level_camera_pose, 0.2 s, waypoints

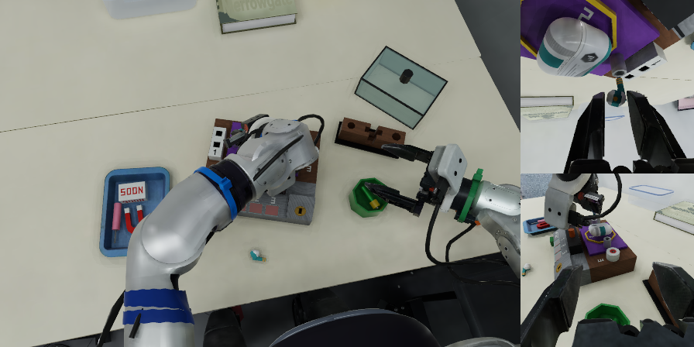R 185 560 218, -86 25 45, 46 0 89, 62. L -32 584 290, -42 77 49, -84 -13 -52, 17. Camera 686, 0 94 35, 100 0 0
R546640305414525545546500589062 L492646322458577549416487448017

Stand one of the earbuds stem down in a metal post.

L492648322457576548416486447000
